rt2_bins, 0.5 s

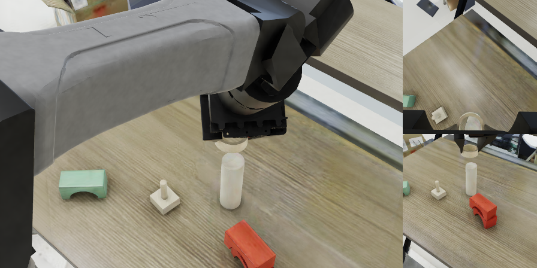R 315 40 136, 37 48 -80, 75 -66 -5, 36. Camera -18 -200 621, 49 42 -76, 65 -76 0

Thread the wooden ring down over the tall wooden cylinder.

0 120 122 107 129 133 130 153
